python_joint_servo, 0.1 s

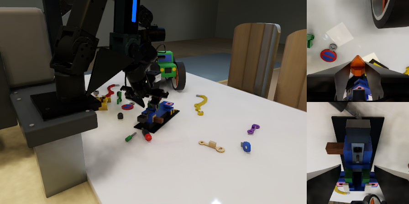R joints 17 116 21 36 -1 -7, 280 -159 74, 46 18 -87, -38 92 -1, 51. L joints -20 141 108 -54 15 100, 420 48 119, -10 -22 -97, 86 -50 3, 25. Camera -146 -737 383, 56 74 -37, 79 -61 0
right.servo_j([0.299, 2.030, 0.372, 0.634, -0.018, -0.115])
right.gripper.move(0.051)
left.servo_j([-0.347, 2.467, 1.888, -0.950, 0.255, 1.740])
left.gripper.move(0.025)

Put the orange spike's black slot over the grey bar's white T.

right.servo_j([0.300, 2.026, 0.371, 0.639, -0.016, -0.109])
right.gripper.move(0.052)
left.servo_j([-0.345, 2.472, 1.892, -0.972, 0.264, 1.732])
left.gripper.move(0.012)
